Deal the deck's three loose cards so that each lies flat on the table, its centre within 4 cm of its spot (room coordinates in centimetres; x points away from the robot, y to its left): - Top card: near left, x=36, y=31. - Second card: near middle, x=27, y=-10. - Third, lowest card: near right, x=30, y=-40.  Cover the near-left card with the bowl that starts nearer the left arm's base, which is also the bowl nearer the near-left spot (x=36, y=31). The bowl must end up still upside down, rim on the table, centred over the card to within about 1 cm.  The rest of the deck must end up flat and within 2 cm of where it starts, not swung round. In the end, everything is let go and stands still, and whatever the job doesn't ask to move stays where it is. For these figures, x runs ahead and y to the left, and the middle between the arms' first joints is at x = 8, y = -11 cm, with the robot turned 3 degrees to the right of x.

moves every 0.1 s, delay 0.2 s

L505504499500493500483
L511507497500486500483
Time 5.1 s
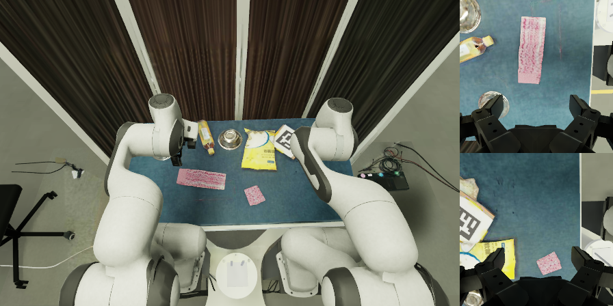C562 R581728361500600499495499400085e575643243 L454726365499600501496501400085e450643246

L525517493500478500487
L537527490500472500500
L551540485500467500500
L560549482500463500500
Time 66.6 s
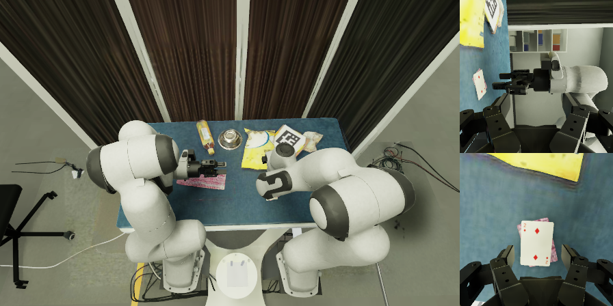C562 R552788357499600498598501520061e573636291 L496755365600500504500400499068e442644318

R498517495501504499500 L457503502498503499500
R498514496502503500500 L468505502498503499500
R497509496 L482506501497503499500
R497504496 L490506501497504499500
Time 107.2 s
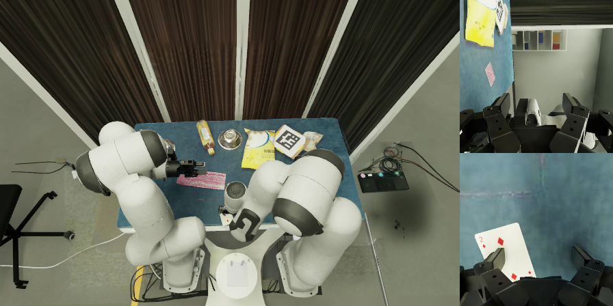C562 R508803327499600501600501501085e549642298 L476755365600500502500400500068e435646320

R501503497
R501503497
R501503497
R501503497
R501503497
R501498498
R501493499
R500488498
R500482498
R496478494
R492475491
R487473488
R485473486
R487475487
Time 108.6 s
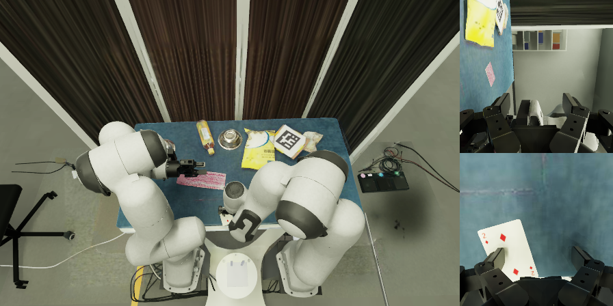C562 R507801325500600500600500502085e550641296 L476755365600500502500400500068e435646320

R490477490
R495481494
R498484497
R500486498
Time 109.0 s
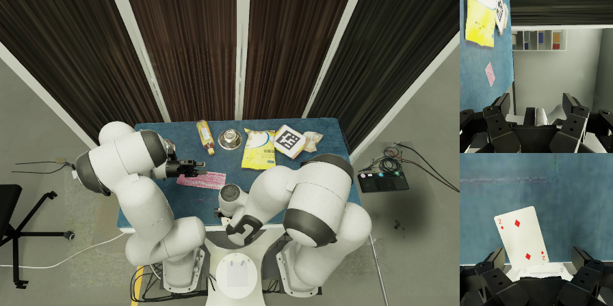C562 R503797322500600500600500502085e553640292 L476755365600500502500400500068e435646320

R500488499
R500489499
R500490499
R500491499
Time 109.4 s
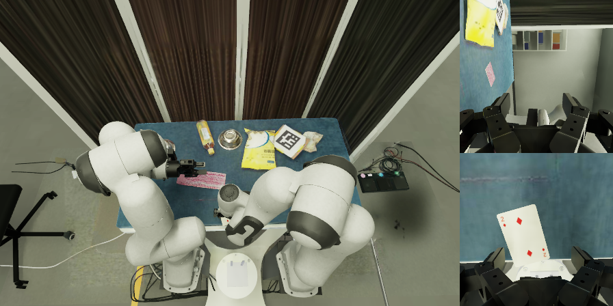C562 R502796321500600500600500502085e554639291 L476755365600500502500400500068e435646320

R500491499
R500491499
R500491499
R500491499
R500492500
R501494500
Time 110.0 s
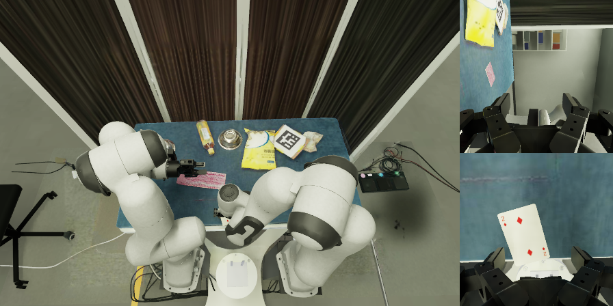C562 R502795321500600500600500502085e555639291 L476755365600500502500400500068e435646320

R503497500
R504500500
R504501500
R504501500
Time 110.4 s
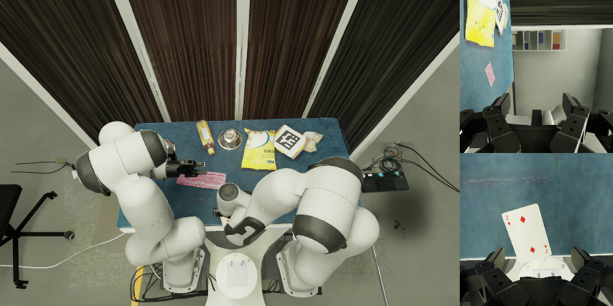C562 R501793321500600500600500501085e557638289 L476755365600500502500400500068e435646320

R504501500
R504501500
R504501500
R504501500
R504501500
R503501500
R502501500
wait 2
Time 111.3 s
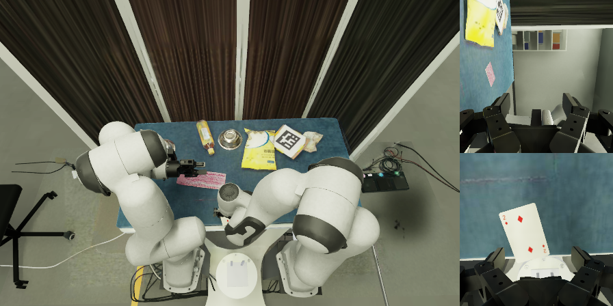C562 R502793321500600500600500501085e557638289 L476755365600500502500400500068e435646320

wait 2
R505501505500494501500
R511503508500489500500
R520505514500482500500
R527508519500478500500
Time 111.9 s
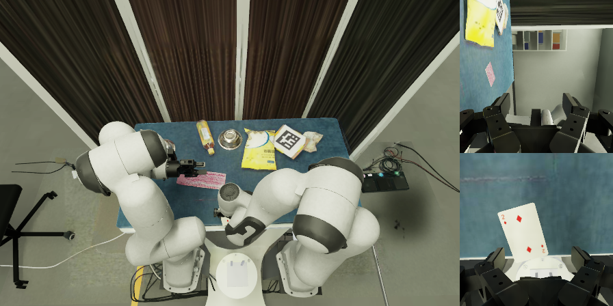C562 R503793321500600500600500502085e557638289 L476755365600500502500400500068e435646320

R528512520501477501500
R526515520501478501500
R517517514501483501500
R509519509501488501500
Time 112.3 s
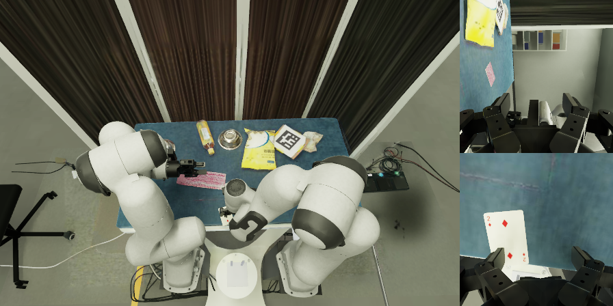C562 R510795326501600499597499523085e558638291 L476755365600500502500400500068e435646320

R503519506501493500500
R500519504501495500500
R499517505501497500500
R498516505
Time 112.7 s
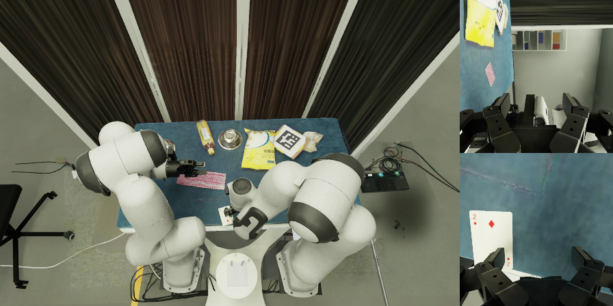C562 R514798327500600499594500533085e556639294 L476755365600500502500400500068e435646320

R498514505
R497513505
R497511506
R496510506
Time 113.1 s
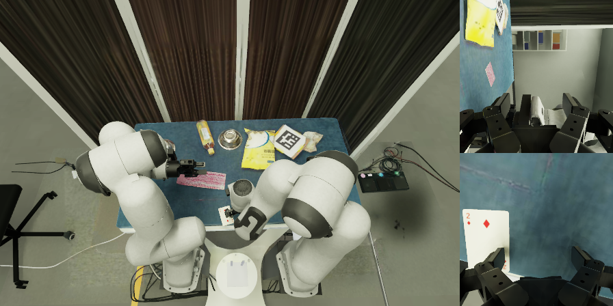C562 R514800327500600499594500534085e554640296 L476755365600500502500400500068e435646320

R496509506
R495508506
R495508506
R495508506
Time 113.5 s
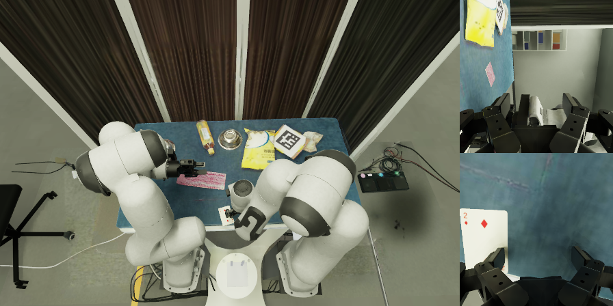C562 R515801327500600499594500534085e553641297 L476755365600500502500400500068e435646320

R495508506
R495508506
R495507506
R496507505
R497506503
R497504502
R498503501
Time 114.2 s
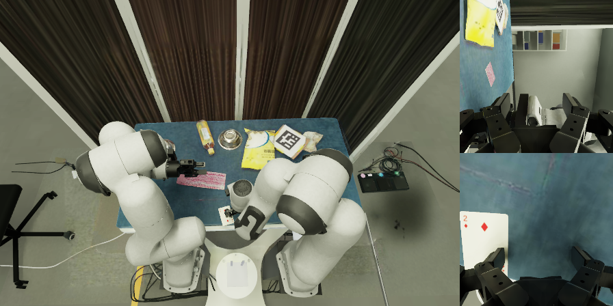C562 R514802328500600500594500535085e552641298 L476755365600500502500400500068e435646320

R498503501
R498503501
R498503501
R498503501
R499503501
R499503501
R499503500
R500503500
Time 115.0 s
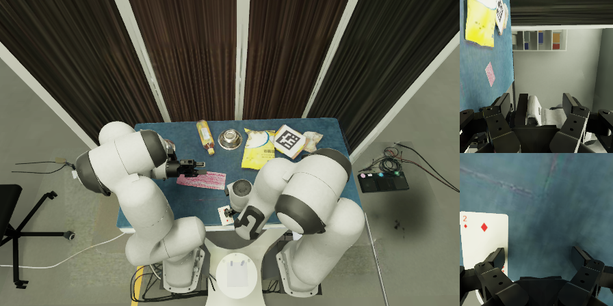C562 R514802329500600500593500536085e551642298 L476755365600500502500400500068e435646320

R500503500
R500503500
R500503500
R500503500
R500502500
R500502500
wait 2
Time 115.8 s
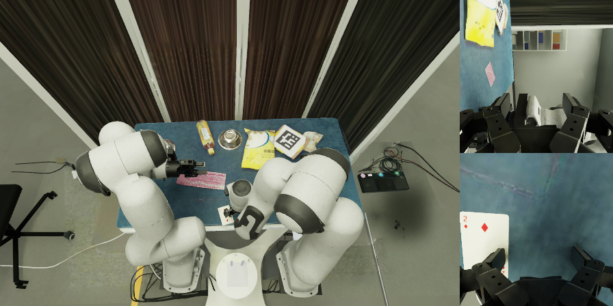C562 R513803329500600500593500536085e551642299 L476755365600500502500400500068e435646320

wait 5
R499501498
R498501496
R496501494
R494501491
R492501489
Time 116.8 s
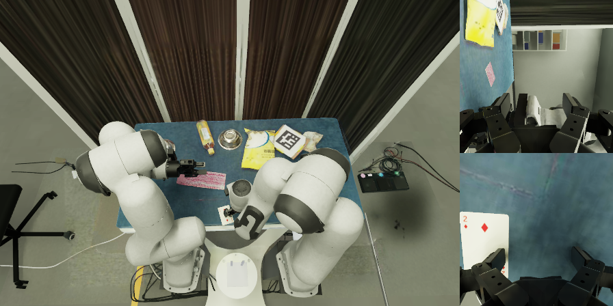C562 R513803329500600500593500536085e551642299 L476755365600500502500400500068e435646320

R491501487
R491501486
R491501485
R493501487
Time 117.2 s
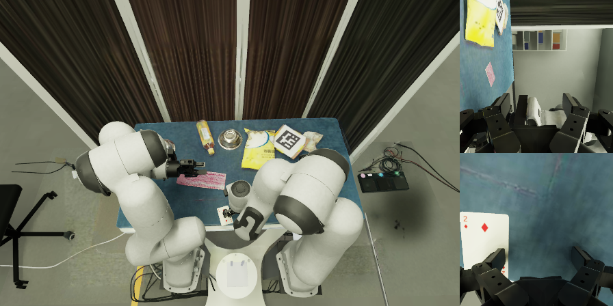C562 R512803328500600501594500535085e550642298 L476755365600500502500400500068e435646320

R495501488
R497501490
R498501491
R499501492
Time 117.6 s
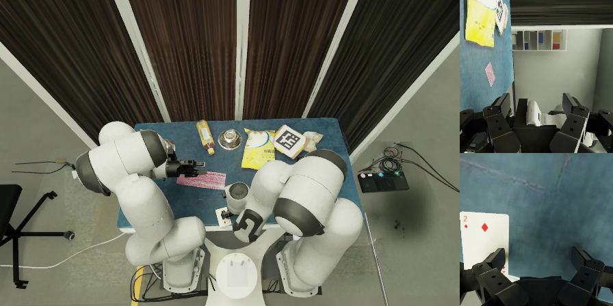C562 R510803326500600501594500535085e549642298 L476755365600500502500400500068e435646320

R499501492
R499501492
R499501492
R499501492
R499501492
R499501492
R500501493
R500501494
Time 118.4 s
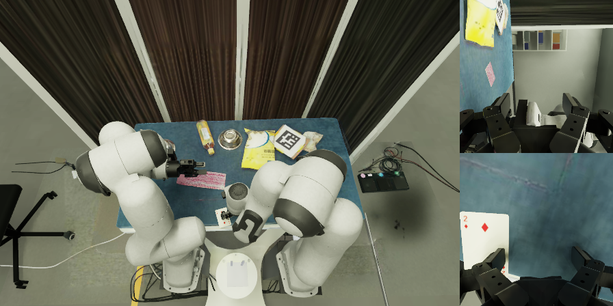C562 R510803326500600501594500535085e549642297 L476755365600500502500400500068e435646320

R501501494
R501501494
R501501494
R501501494
R501501494
R501501494
R501501494
R501501494
R501501494
R501497496
R501494498
R499486496499501499500
R497478494499502500500
R490477488499504500500
R483477483499506500500
R479479480500507501489
